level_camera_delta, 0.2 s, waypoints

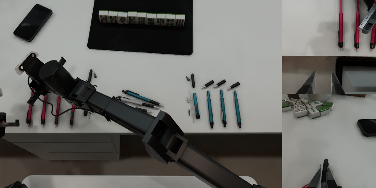R -336 808 386, -78 44 44, 50 1 87, 9. L -383 744 206, 0 96 27, 100 0 1, 23. Camera 850, 0 93 37, 100 0 0

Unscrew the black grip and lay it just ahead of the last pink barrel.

R501513504501503501491 L499501498500501500501
